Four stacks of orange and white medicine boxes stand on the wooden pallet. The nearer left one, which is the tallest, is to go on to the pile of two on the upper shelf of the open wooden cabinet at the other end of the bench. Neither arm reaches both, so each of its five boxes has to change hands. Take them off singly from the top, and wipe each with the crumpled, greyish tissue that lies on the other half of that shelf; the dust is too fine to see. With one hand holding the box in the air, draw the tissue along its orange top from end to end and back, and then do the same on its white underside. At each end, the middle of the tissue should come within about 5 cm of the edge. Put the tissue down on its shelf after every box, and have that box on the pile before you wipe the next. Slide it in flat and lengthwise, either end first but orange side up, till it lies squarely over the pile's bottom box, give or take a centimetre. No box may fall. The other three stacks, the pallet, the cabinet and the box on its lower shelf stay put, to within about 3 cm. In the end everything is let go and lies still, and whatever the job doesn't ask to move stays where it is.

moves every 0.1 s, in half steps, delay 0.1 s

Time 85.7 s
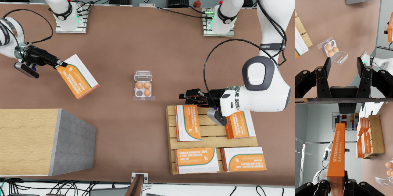C571 R410676343589498454503600501025e361589452 L546683305428568515434427517057e613609410

R428496496496576504490 L672518416481476442500
R434498488496574504490 L672516414481476442500
R440502482496572506490 L670512412480476440500
R461506451498552506490 L670512410480476440500
R480508422498532506490 L668510406480476440500
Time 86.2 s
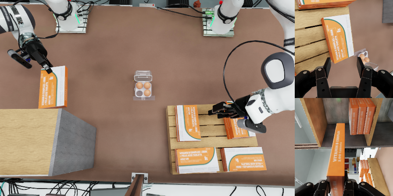C571 R396676335559497419504600499025e362587464 L576687291451587496413452513057e616608411

R495508396498514508490 L668512402480476440500
R503514372500506508490 L669516398480476440500
R508524360500500510490 L659538396483476442500
R514530354502498508490 L649556394483478444500
R516530356504498506490 L608590411487484456500
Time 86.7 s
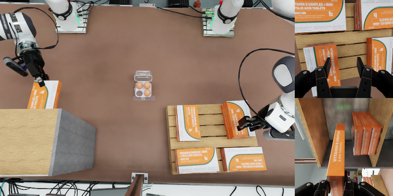C571 R392675316550495413504600497025e364589453 L607690275483596479401483502057e616611409

R516526358504498506490 L570614426491490468500
R517516382504500506490 L537606449495494478500
R516510408 L521584461498496484500
R515506444 L513542472500498486500
R511504474 L509510478500498490500
